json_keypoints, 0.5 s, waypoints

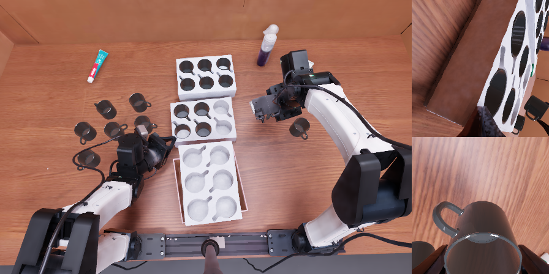R 407 -200 109, 29 3 -96, 91 29 29, 51. L 313 131 66, 65 -54 -53, 40 -35 85, 0. Camera 64 30 795, 33 -1 -94, -2 -100 0
{"right": {"points": [371.8, -204.2, 224.0, 375.0, -210.7, 99.1, 439.2, -190.0, 119.6]}, "left": {"points": [235.1, 195.7, 130.0, 317.3, 127.1, 74.9, 309.3, 134.0, 58.0]}}

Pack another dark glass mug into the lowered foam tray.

{"right": {"points": [313.0, -180.6, 242.5, 382.2, -153.5, 144.0, 420.9, -165.9, 184.5]}, "left": {"points": [233.8, 195.5, 128.0, 314.8, 127.8, 70.1, 306.3, 134.8, 53.4]}}
